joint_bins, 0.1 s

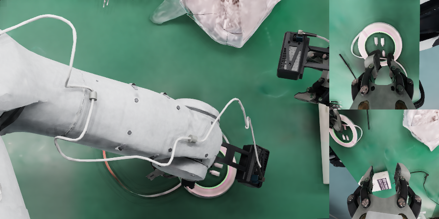R joints -14 -30 7 -114 -18 -19 69, 365 -171 138, 9 28 -96, 96 -27 1, 60. L joints 2 -71 33 -108 30 -8 -41, 222 1 18, -9 -27 -96, -96 30 0, 16. Camera 155 189 866, 21 -15 -97, -2 -99 15

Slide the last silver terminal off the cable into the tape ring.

128 128 128 128 128 128 128 127 128 128 128 128 128 128 128 47
